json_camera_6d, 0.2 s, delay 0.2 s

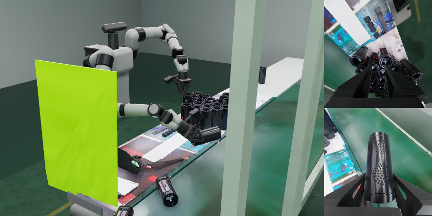R 176 143 1628, 77 50 40, 35 21 -91, 62. L 118 -87 1983, -1 93 36, -39 -34 86, 32. Camera 828, 0 -94 -34
{"right": {"position": [0.176, 0.143, 1.628], "rotation": [0.539, -0.842, 0.016, 0.349, 0.206, -0.914], "gripper": 0.062}, "left": {"position": [0.118, -0.087, 1.983], "rotation": [-0.922, 0.130, -0.363, -0.386, -0.336, 0.859], "gripper": 0.032}}

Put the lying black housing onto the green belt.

{"right": {"position": [0.158, 0.230, 1.551], "rotation": [0.651, -0.663, -0.370, -0.213, 0.309, -0.927], "gripper": 0.022}, "left": {"position": [0.118, -0.087, 1.983], "rotation": [-0.923, 0.130, -0.363, -0.386, -0.336, 0.859], "gripper": 0.032}}
